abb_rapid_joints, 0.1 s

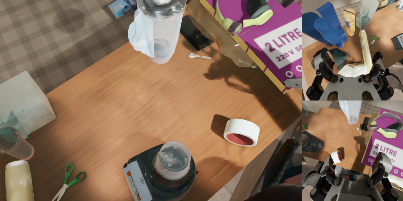R joints -15 34 34 -117 21 -25 45, 355 -444 257, 73 33 -60, 40 -92 -2, 120. L joints 112 -30 -162 -116 -7 -17 -81, 354 459 298, 77 -28 -57, -35 -94 -1, 120. Camera 205 45 847, 37 -21 -90, -50 -87 0
T_ROB_R: MoveAbsJ [-14.9,34.3,34.0,-116.9,20.9,-25.3,45.0], vmax, fine, tool0;
T_ROB_R: g_MoveTo 120.2;
T_ROB_L: MoveAbsJ [112.0,-30.5,-162.3,-116.5,-7.0,-17.4,-80.8], vmax, fine, tool0;
T_ROB_L: g_MoveTo 120.2;

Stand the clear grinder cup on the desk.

T_ROB_L: MoveAbsJ [112.0,-29.7,-162.1,-116.5,-7.0,-17.4,-80.6], vmax, fine, tool0;
